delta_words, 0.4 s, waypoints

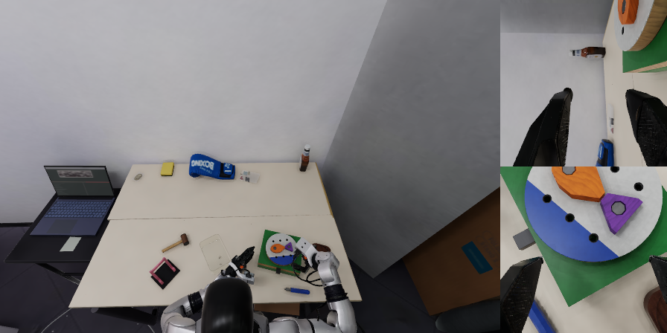R 201 913 339, -46 80 40, 67 1 74, 82. L 9 909 363, 70 1 71, -1 100 -1, 40. Camera 1023, 0 73 69, 100 0 0

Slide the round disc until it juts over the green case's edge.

R left 5 down 30 away 2 tipleft 1 L right 9 down 32 away 7 ccw 2 close 1
